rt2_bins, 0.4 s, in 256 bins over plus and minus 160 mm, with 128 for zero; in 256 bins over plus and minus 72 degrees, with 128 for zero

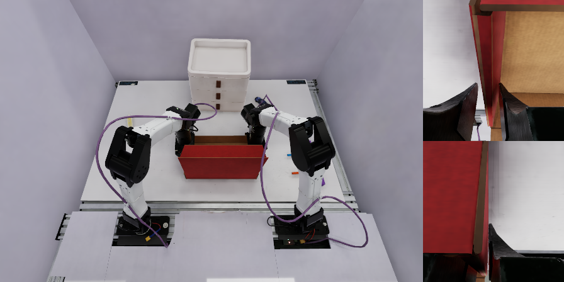R 281 -155 20, -13 -1 -99, -1 -100 1, 8. L 276 149 43, -2 2 -100, 1 -100 -2, 26. Camera -117 27 853, 51 1 -86, 0 -100 -2

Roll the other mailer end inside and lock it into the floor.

0 128 128 128 128 128 128 255 128 129 124 128 128 128 186
